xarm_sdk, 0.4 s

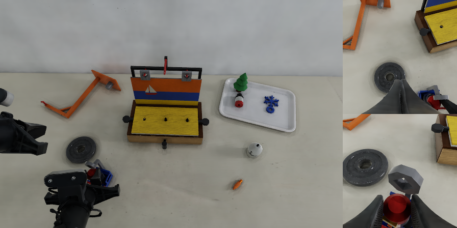R 276 199 79, 83 12 -54, 15 -99 1, 29. L 317 276 236, 61 -21 -77, -33 -95 0, 0. Camera 91 -20 628, 58 2 -81, 4 -100 0
right.set_servo_cartesian([276.3, 198.7, 79.4, 178.9, -57.5, 9.7])
right.set_gripper_position(247)
left.set_servo_cartesian([316.8, 275.9, 235.6, -179.7, -39.9, -19.3])
left.set_gripper_position(0)

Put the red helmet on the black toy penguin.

right.set_servo_cartesian([281.0, 197.6, 78.4, 180.1, -57.7, 8.5])
right.set_gripper_position(207)
left.set_servo_cartesian([316.9, 275.8, 235.5, -179.7, -39.9, -19.3])
